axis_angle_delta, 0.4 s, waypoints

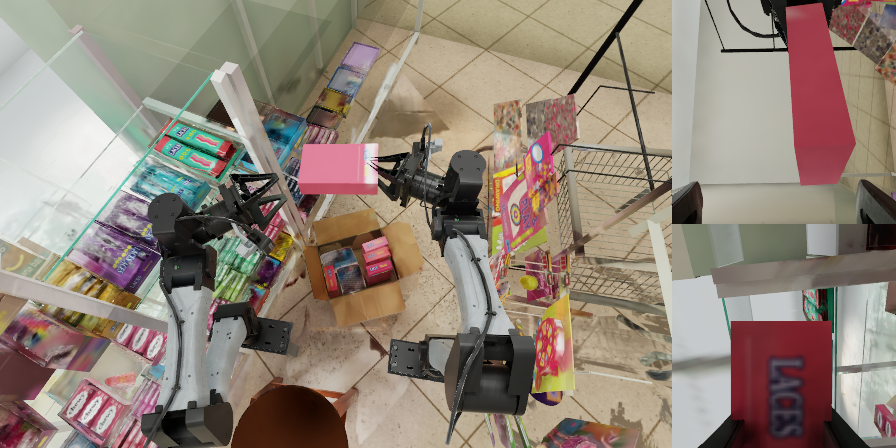R 324 -40 897, 31 95 -5, -9 -2 -100, 31. L 231 135 929, 62 -79 1, 1 0 -100, 75. Camera -72 -74 1496, 40 13 -91, 16 -98 -7

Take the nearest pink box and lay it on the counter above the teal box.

right position: -0.5 -0.2 2.8; rotation: 0.16 -0.98 0.15 4.4; gripper: 2.4
left position: -0.1 -0.1 0.0; rotation: -0.42 0.74 -0.53 1.1
